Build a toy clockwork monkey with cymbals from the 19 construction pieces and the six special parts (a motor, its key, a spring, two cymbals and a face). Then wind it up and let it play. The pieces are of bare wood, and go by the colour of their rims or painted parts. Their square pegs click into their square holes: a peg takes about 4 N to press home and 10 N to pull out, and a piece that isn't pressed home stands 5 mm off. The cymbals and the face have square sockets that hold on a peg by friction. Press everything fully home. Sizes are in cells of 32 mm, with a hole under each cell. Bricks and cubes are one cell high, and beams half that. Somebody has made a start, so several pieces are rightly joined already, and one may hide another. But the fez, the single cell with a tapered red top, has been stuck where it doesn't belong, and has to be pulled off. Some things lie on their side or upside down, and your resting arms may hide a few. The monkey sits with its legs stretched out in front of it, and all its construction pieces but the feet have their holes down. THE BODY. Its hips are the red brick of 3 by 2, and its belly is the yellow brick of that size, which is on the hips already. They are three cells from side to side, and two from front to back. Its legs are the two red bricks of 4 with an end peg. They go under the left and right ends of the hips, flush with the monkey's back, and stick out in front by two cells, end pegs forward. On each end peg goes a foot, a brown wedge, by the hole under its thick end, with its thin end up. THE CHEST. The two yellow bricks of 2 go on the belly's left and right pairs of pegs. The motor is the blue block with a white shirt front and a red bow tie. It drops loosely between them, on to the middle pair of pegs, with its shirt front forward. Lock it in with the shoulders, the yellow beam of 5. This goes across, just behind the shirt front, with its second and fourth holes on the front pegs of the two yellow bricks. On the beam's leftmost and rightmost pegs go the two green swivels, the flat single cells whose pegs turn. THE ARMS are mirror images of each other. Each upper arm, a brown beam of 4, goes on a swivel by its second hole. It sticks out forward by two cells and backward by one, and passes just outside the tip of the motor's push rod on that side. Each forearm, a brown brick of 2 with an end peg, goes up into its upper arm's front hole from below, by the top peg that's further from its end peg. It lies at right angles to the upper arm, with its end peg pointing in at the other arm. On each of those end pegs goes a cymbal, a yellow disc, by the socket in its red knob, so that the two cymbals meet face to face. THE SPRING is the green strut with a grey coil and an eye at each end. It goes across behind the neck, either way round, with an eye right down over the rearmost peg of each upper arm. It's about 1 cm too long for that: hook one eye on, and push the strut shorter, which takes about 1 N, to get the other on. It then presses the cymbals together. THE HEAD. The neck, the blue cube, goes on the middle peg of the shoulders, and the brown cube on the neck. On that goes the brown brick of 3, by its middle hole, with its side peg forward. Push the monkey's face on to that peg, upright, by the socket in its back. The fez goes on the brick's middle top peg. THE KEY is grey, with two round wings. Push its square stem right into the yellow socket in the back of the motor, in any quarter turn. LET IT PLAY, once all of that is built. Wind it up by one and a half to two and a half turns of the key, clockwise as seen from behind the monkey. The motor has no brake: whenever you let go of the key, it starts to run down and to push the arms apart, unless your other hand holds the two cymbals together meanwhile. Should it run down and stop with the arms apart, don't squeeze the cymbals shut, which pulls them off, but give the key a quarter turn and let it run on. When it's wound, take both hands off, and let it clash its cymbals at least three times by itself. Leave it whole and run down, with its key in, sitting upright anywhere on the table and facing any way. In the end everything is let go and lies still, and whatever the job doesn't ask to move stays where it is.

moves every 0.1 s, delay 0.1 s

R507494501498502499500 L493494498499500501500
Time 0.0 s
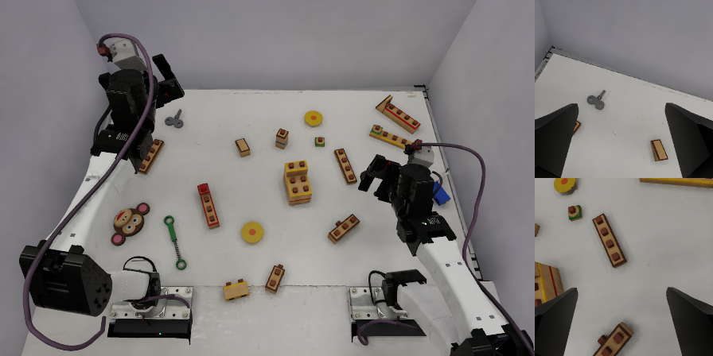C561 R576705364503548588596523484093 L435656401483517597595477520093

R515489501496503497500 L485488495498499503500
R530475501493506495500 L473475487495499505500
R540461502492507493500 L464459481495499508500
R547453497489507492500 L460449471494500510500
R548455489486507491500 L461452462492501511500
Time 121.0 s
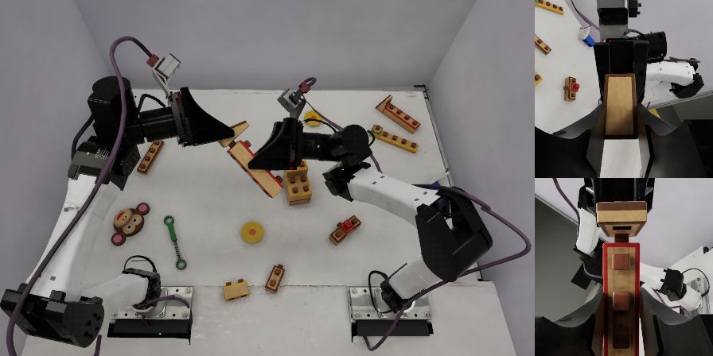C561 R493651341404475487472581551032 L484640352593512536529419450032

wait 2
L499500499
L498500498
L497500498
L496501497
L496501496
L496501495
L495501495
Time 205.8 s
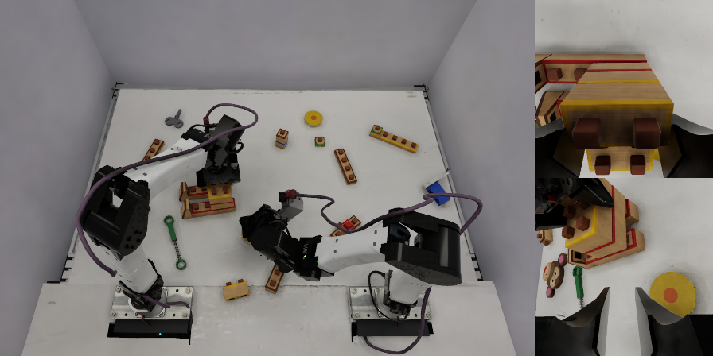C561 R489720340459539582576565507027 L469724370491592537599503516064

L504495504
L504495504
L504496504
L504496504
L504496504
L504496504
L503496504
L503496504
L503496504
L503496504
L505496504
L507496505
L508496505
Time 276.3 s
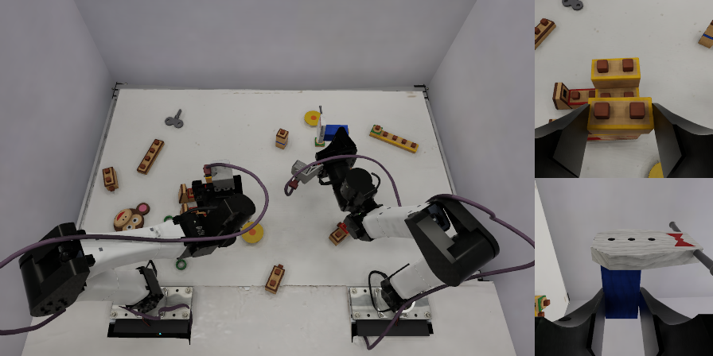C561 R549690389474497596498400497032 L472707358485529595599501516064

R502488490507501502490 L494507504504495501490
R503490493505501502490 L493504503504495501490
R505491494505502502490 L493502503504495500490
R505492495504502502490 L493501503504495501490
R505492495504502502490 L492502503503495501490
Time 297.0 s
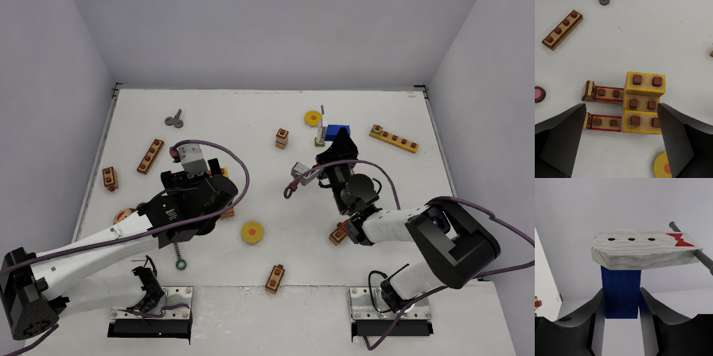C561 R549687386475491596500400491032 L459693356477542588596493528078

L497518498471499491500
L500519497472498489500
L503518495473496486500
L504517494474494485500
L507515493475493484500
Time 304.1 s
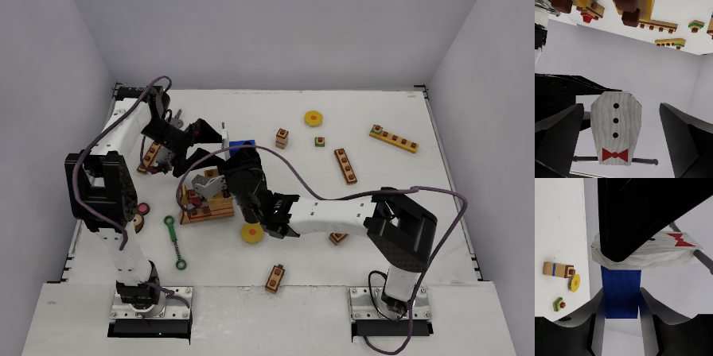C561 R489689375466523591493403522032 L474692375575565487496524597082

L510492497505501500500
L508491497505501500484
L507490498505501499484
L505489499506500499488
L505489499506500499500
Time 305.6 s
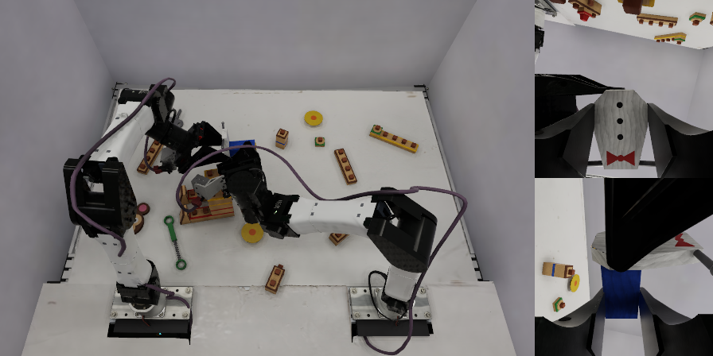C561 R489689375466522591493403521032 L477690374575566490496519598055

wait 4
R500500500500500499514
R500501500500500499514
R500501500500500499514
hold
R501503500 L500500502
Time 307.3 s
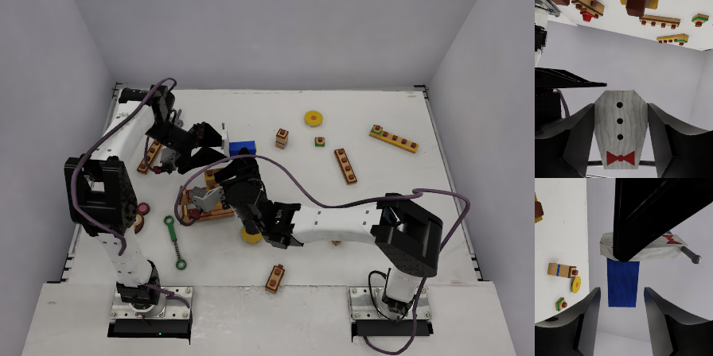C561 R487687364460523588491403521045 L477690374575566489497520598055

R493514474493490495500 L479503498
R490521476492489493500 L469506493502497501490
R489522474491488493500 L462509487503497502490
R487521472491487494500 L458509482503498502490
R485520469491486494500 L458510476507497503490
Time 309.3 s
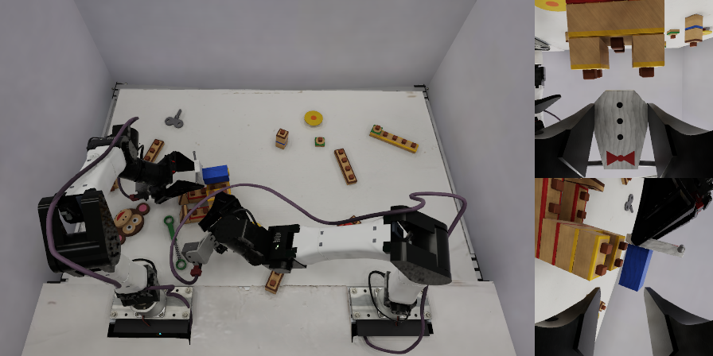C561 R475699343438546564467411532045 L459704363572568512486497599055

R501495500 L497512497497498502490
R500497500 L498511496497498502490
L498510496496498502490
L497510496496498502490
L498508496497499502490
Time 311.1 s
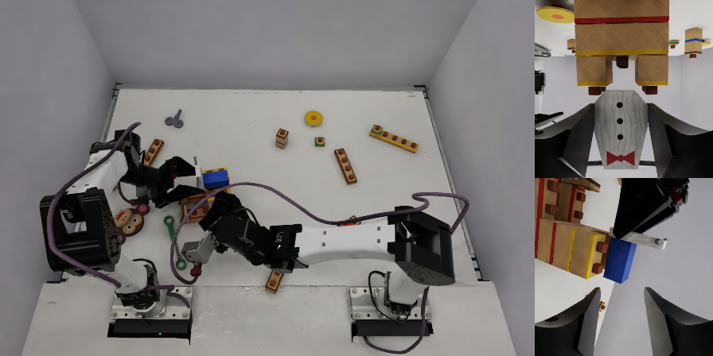C561 R475697343437545564469411532045 L458708362571570511485500599055

L497504501
L498504501
L498502501
L498500502
L498499502
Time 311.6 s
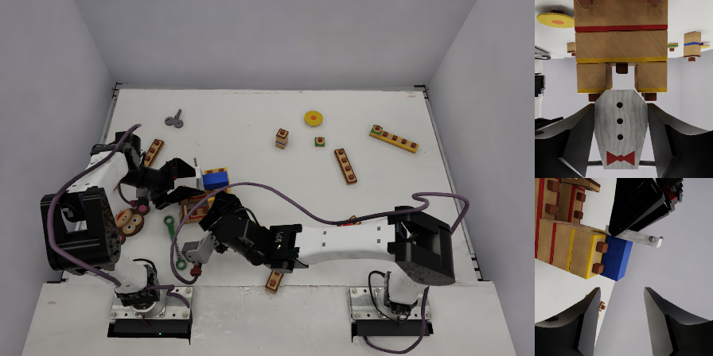C561 R475697343437545564469411532045 L458709362570570512484499599055

L498499501
L498499501
hold
hold
hold
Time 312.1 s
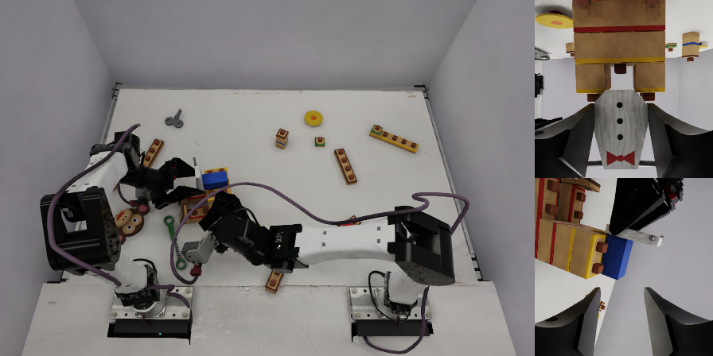C561 R475697343437545564469411532045 L458710362570570512484499599055

hold
L500500500
L500501500499500500490
L500503500
L500504500
L500505500498500500490
L500506500
L501507500
L503507500
L503508500
L503509500500500500490
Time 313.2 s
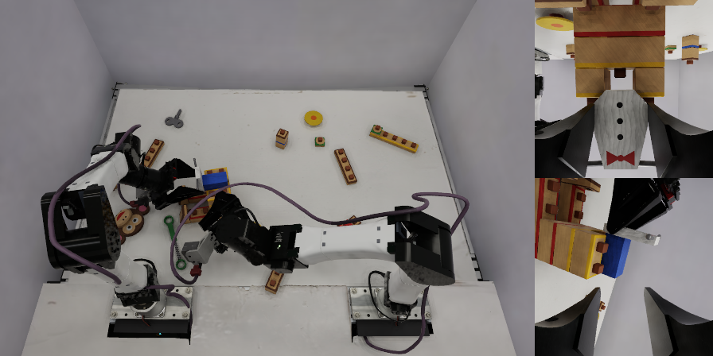C561 R475698343437545564469411532045 L458711362570571512483500599055

L502509501
L502508501501500500490
L502507501
L503507501
L503505501
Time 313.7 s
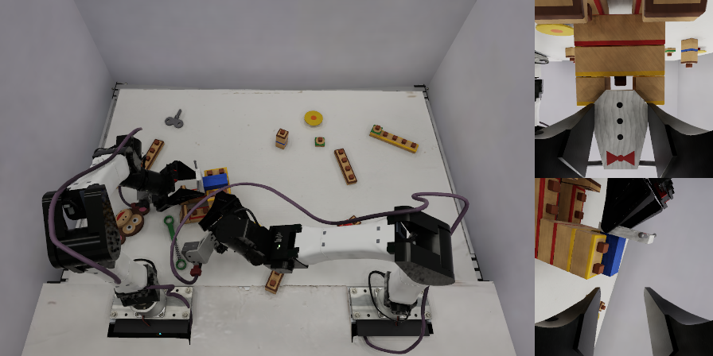C561 R475698343437545564469411532045 L458713362570571513483499599055

L502504501
L502503501
L502503501
L502503501
L502502501
L502501501
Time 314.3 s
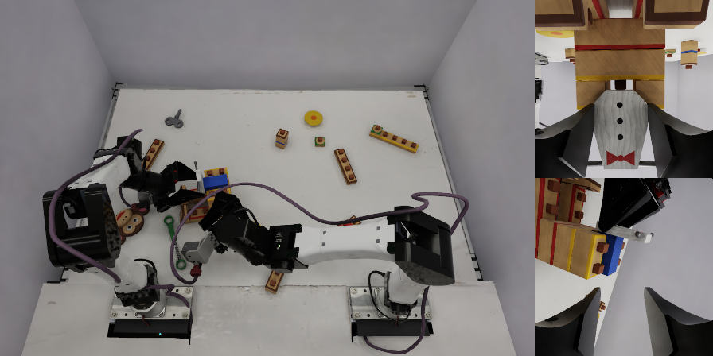C561 R475698343437545564469411532045 L458714362570571512483500599055

L502500501
hold
hold
hold
hold
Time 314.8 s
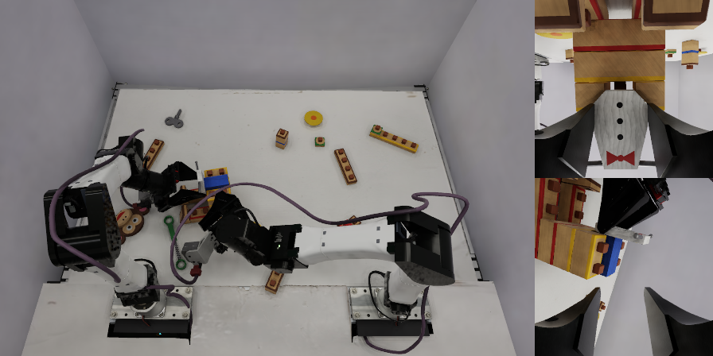C561 R475698343437545564469411532045 L458714362570571512483499599055

hold
L500501500
L500502500
L500503500499500500490
L500504500
L500505500498500500490
L500504500
L499505500
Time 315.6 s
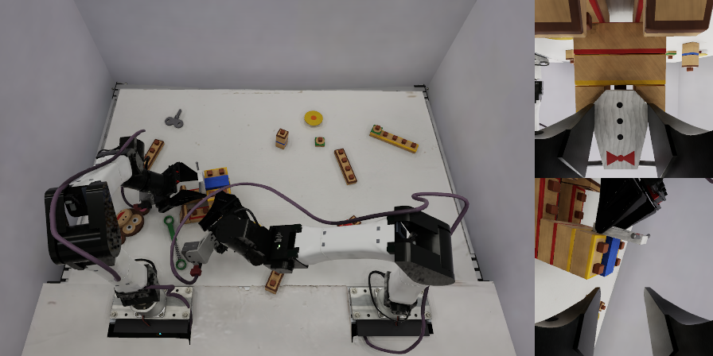C561 R475698343437545564469411532045 L458716362570571511483501599055

L499506500
L499507500
L499509500
L499510500
L499511499
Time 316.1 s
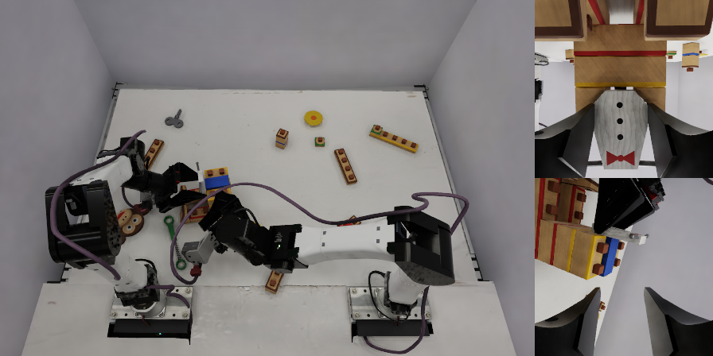C561 R475698343437545564469411532045 L459716362571570512483501599055

L498511499
L498511499
L498511499
L497511499499500503490
L497511498499500503490
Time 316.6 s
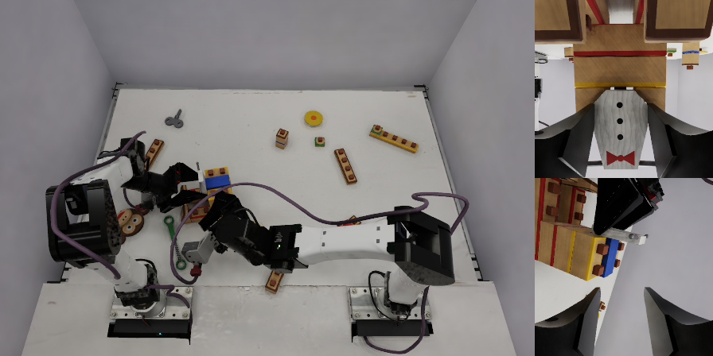C561 R475698343437545564469411532045 L459716363572569512483500599055

L497511498499500503490
L497511498499500503490
L497511498499500504490
L497511498499500504490
L497511498499500504490
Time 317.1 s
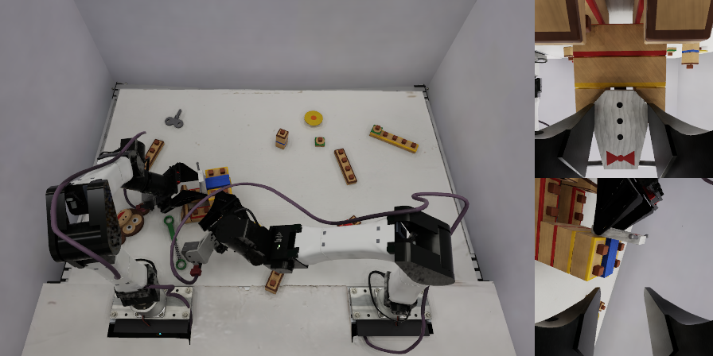C561 R475698343437545564469411532045 L459716363572568513483500599055

L497511498499500504490
L497511498499500504490
L496511498499500504490
L497507498499501504490
L498503499499501504490
L498500499500501504490
L499496499500501504490
L500492500500501505490
L500489500501501505490
L500490500501501504490
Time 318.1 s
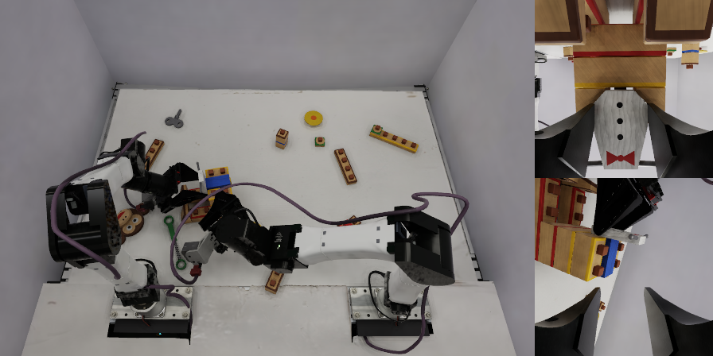C561 R475698343437545564469411532045 L459716363571569512483500599055

L500492500501501503490
L500493500
L500494500
L500494500
L500494500
L500494500
L500494500
L500494500
L500495500
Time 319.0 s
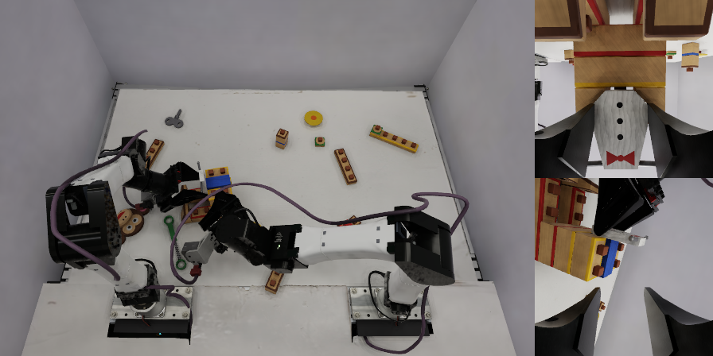C561 R475698343437545564469411532045 L459716363570571512483500599055

L500495500
L500496500
L500497500
hold
hold
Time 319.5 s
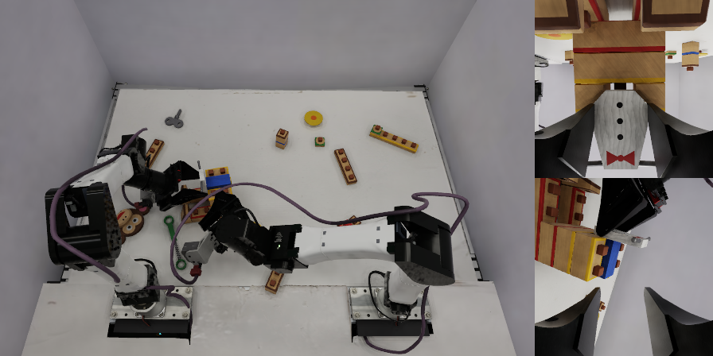C561 R475698343437545564469411532045 L459715363569571512484500599055

hold
L499499500
L498499500501499499490
L497499500
L497499500
L498500500
L498501500
L498501500
L498501500
hold
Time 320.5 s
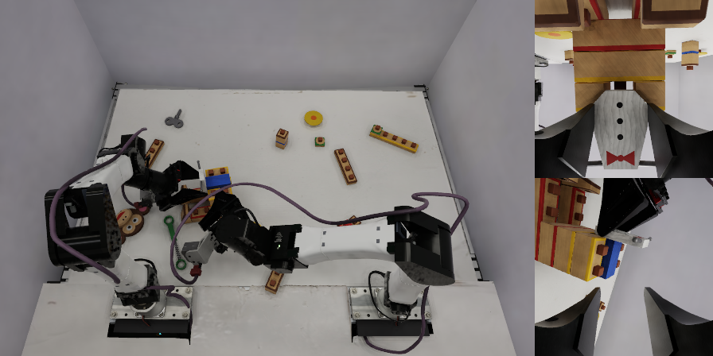C561 R475698343437545564469411532045 L459714363569571512483499599055

hold
hold
hold
hold
L501502499
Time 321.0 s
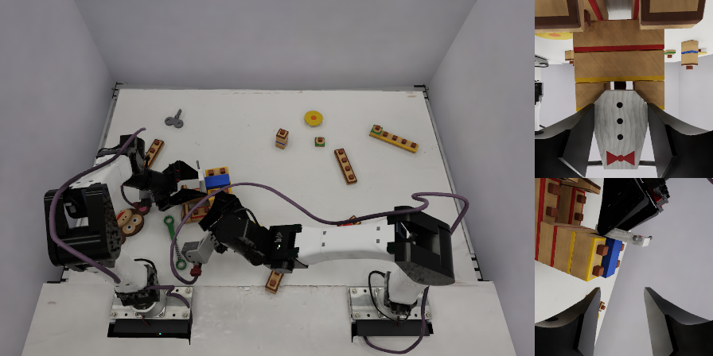C561 R475698343437545564469411532045 L459714363569571513483499599055

L501503499498499499490
L501505499
L501506499
L501507499497500499490
L501508499496500499490
L501508499495500500490
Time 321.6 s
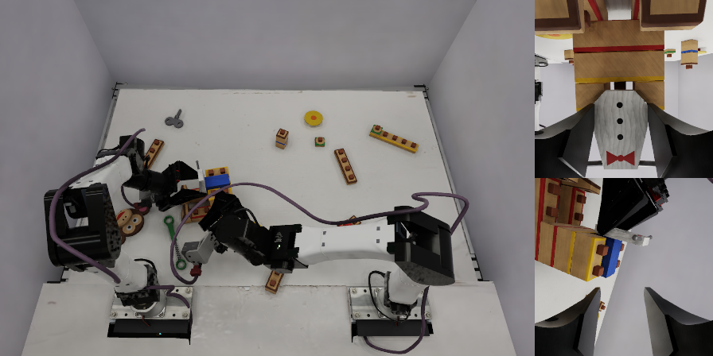C561 R475698343437545564469411532045 L459715363570570513483499599055

L501509499495500500490
L501507499496500500490
L501506499497500500490
L501505499
L501505499
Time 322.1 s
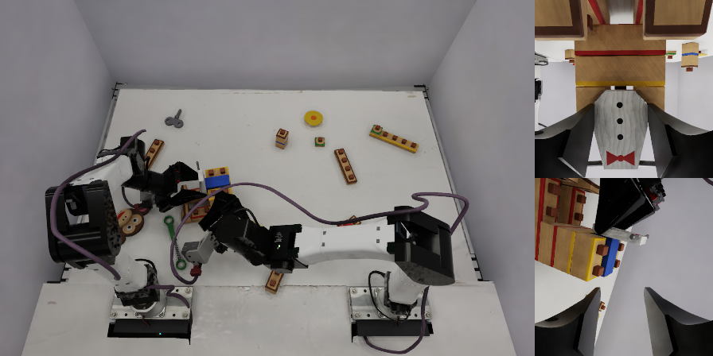C561 R475698343437545564469411532045 L459716363570570512483501599055

L501505499
L501505499
L500505499
L500505499
L500504499
L500503499
L499502499
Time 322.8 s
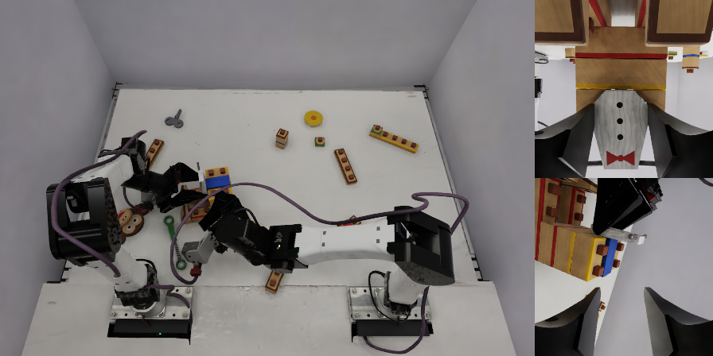C561 R475698343437545564469411532045 L459716363571570510483503599055

L498502500
L498502500
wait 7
L500502499
L500504499
L500505500501500502490
L500506500
L501507500
L501507500502500500490
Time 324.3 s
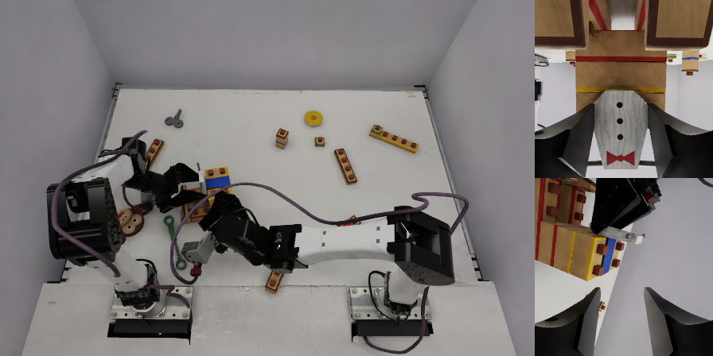C561 R475698343437545564469411532045 L459718363570571510483502599055

L501505500
L501504500
L501504500
L500504499
L500504500
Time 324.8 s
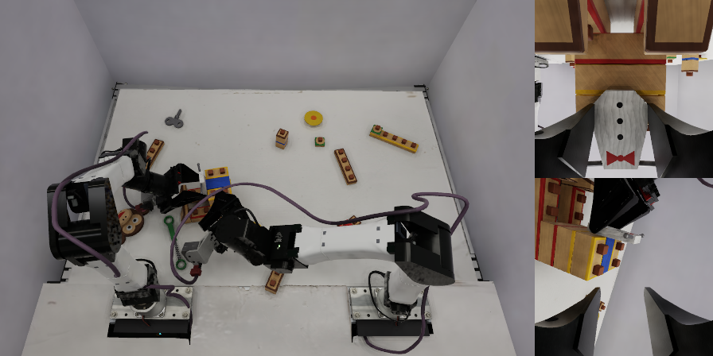C561 R475698343437545564469411532045 L459718363570571511483501599055

L500503499
L500503499
L500503499
L500503500
L500503500
L500503500
L500503499
L500503499
L500503500
L500503499
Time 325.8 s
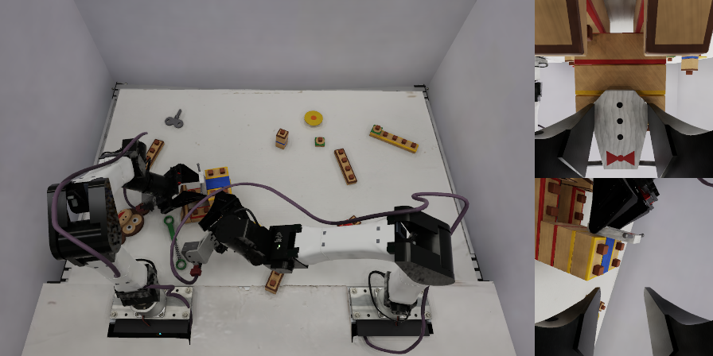C561 R475698343437545564469411532045 L459718363570570512483501599055

R501493508499501499508 L500503499500500501515
R502486516498501498508 L500503500500500501515
R503485530495502496506 L498498499500500501514
R505489541493503494500 L497488499
R508498544491503492500 L496483499
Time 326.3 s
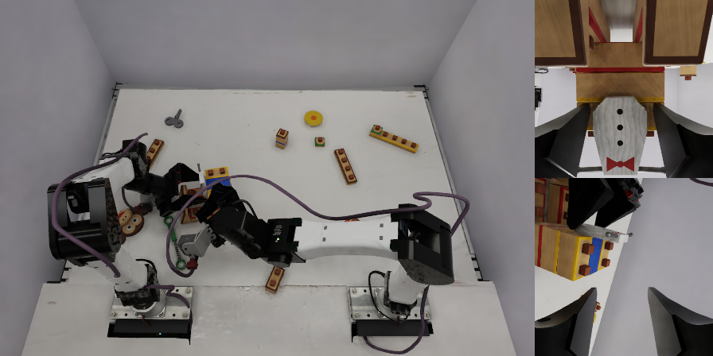C561 R474692347438545564471411534053 L458720362568572512483501598068

R511512542489501490500 L495475498
R512520539488500489500 L492468500
R514522539487499489500 L491462500503501498500
R516521540486500491500 L492460498503502498500
R517520539486500492500 L493460495503502498500
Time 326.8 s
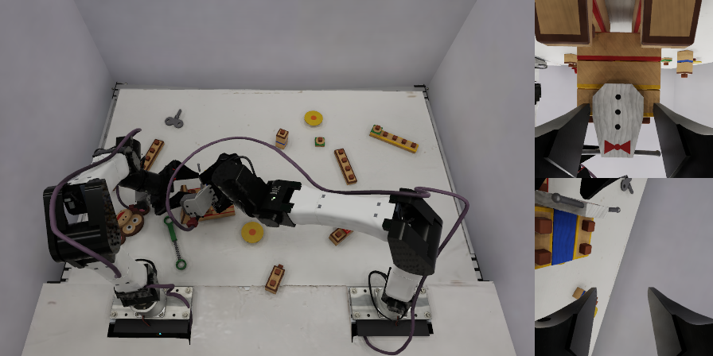C561 R478692367446556563468417546053 L455714363567573512481502598068

R519521536486499493500 L493461493502502497500
R520522534485499494500 L493464493501502497500
R523524533485499495500 L494465493501502497500
R524523532485500496500 L496466493501502497500
R526523531485500497500 L498472493502502497500
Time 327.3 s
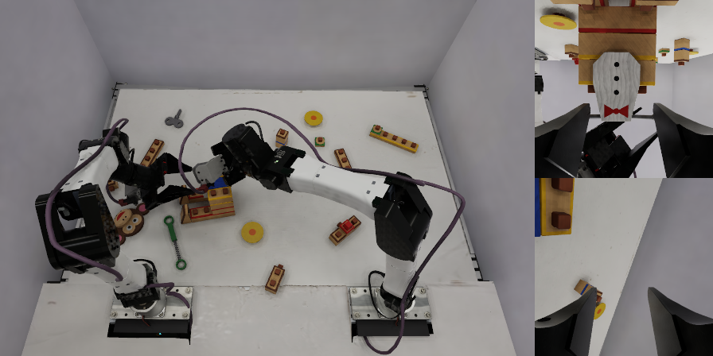C561 R485697384451566558468425558053 L451706362568573511481503598068

R527523530485500498500 L500477494502502497500
R527522529484500499500 L501482496503502497500
R529522527484501499500 L502483497503502498500
R530522525484501500500 L502483499504502498500
R532523523484501501500 L501483499504502498500
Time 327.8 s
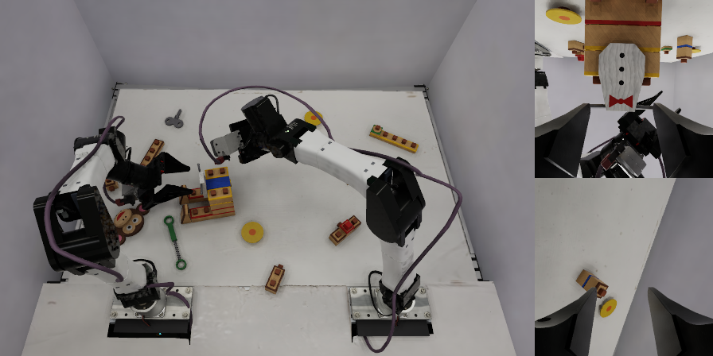C561 R496702399455573551472434569053 L451704361568573510482503598068

R534523520484500502500 L501485500504501498500
R535523520484501503500 L502489499502501497500
R535522519484501503500 L502494499
R535521517484501504500 L503496500
R535521515484501505500 L502498501
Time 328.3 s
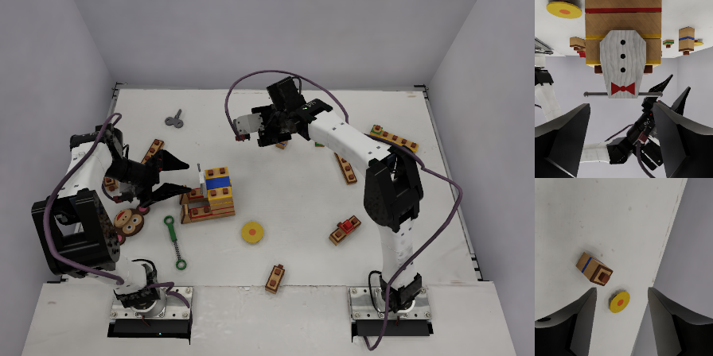C561 R508707410456577545479442579053 L451701360568572511483501599068

R536521512483501506500 L501500502
R537520511484501507500 L500501502
R538519509484501508500 L500501502
R539519507484502509500 L500502502
R539518506484502510500 L500502501
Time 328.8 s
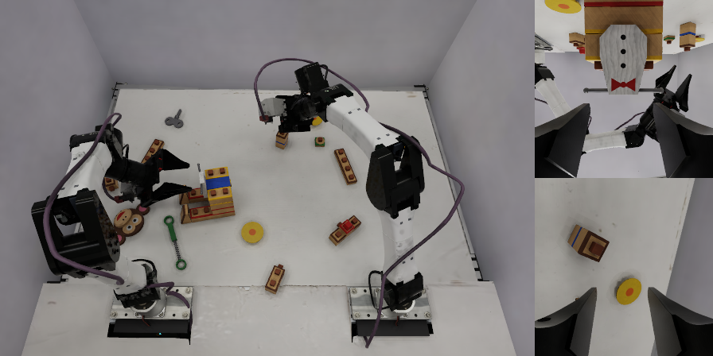C561 R525713420453580538489453587053 L452700361570571511483501599068

R538517504484502510500 L499502501
R538517503485502511500 L499502501
R538516500485502512500 L500502501
R539515498485503513500
R539514497485503513500
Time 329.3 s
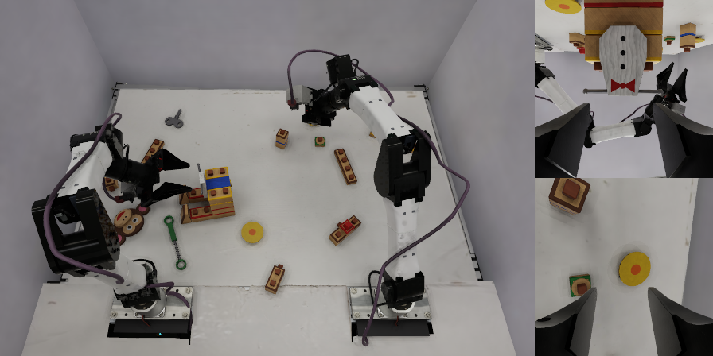C561 R540717426449579534500461592053 L451700361570571511483502599068

R539512496486503514500
R539512494487503515500
R538512492487504516500
R539510491487504517500
R538508490488504518500
